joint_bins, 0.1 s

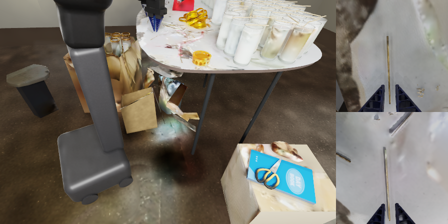R joints -111 -26 93 -90 78 -69 145, 316 44 42, 5 3 -100, 53 -85 0, 14. L joints -60 74 -50 -97 83 88 -9, 390 309 41, 4 6 -100, 87 -50 0, 15. Camera -124 -853 387, 38 62 -69, 87 -48 5

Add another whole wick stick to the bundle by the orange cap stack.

129 130 130 129 129 130 128 36 129 127 127 129 127 126 129 37
